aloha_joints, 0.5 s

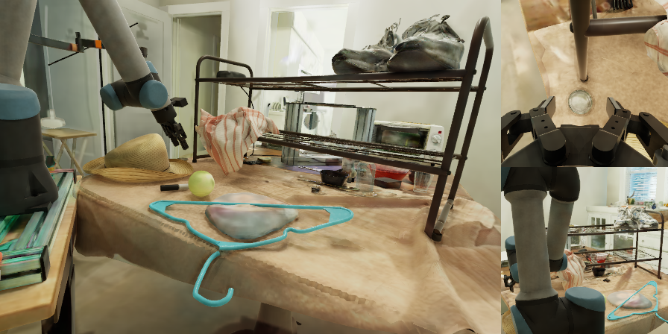R joints -154 -75 134 -177 -96 12, 414 318 71, 46 10 -88, 21 -98 0, 70. Camera 183 -666 232, 47 85 -23, 88 -46 8
[-2.691, -1.311, 2.346, -3.083, -1.683, 0.210, 0.82]

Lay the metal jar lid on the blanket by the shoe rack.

[-2.680, -1.442, 2.338, -2.944, -1.689, 0.223, 0.82]
